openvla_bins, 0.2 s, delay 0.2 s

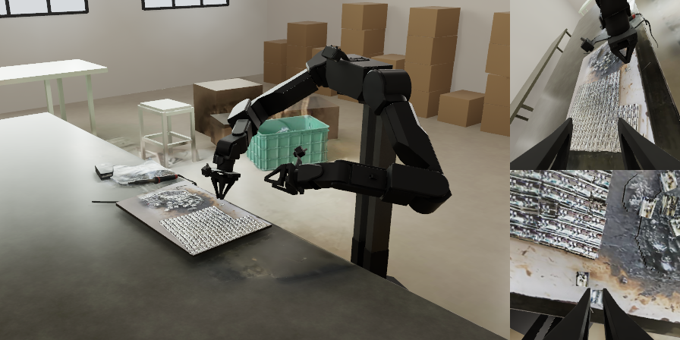R -120 90 1928, -16 98 13, -77 -21 61, 12. L 52 36 1717, -86 11 50, 50 40 77, 46. Camera 803, 0 -94 -34

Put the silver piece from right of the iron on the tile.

129 129 129 128 128 128 22 128 128 128 128 128 128 117
